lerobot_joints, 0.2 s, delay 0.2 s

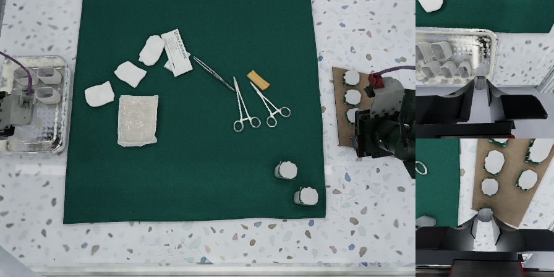R joints -7 97 55 -22 -9 -15, 352 -331 41, 46 10 -88, 18 -98 -2, 34. L joints 24 124 109 -84 15 112, 367 458 96, -1 -28 -96, -100 -6 3, 28. Camera 160 8 843, 24 2 -97, 0 -100 -2
{"right_j1.pos": -7.2, "right_j2.pos": 97.2, "right_j3.pos": 55.4, "right_j4.pos": -22.3, "right_j5.pos": -8.9, "right_j6.pos": -15.5, "right_grip.pos": 40, "left_j1.pos": 24.0, "left_j2.pos": 124.1, "left_j3.pos": 108.9, "left_j4.pos": -83.7, "left_j5.pos": 14.8, "left_j6.pos": 112.2, "left_grip.pos": 32}

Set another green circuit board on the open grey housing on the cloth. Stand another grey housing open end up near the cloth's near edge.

{"right_j1.pos": -7.2, "right_j2.pos": 95.3, "right_j3.pos": 56.9, "right_j4.pos": -23.5, "right_j5.pos": -8.9, "right_j6.pos": -15.5, "right_grip.pos": 27, "left_j1.pos": 24.1, "left_j2.pos": 122.8, "left_j3.pos": 110.2, "left_j4.pos": -85.4, "left_j5.pos": 14.9, "left_j6.pos": 112.3, "left_grip.pos": 18}
